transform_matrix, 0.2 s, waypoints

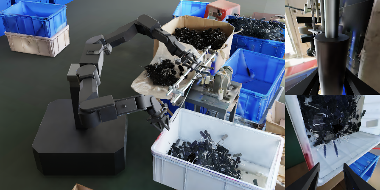R 540 -507 -21, 50 -31 -81, 70 -41 59, 45. L 745 -57 109, 75 -42 -51, -44 25 -86, 38. Base. Camera 426 -1824 1095, 0 83 -56, 100 0 0
right matrix: 0.514 0.698 0.499 0.540 0.858 -0.413 -0.306 -0.507 -0.007 0.585 -0.811 -0.021; gripper: 0.045
left matrix: -0.490 -0.439 0.753 0.745 -0.872 0.251 -0.421 -0.057 -0.004 -0.863 -0.506 0.109; gripper: 0.038
base: 0.000 0.000 0.000

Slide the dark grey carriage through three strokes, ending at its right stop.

right matrix: 0.511 0.706 0.491 0.527 0.860 -0.412 -0.302 -0.496 -0.011 0.576 -0.817 -0.014
left matrix: -0.494 -0.441 0.749 0.738 -0.869 0.253 -0.425 -0.067 -0.002 -0.861 -0.509 0.111; gripper: 0.000
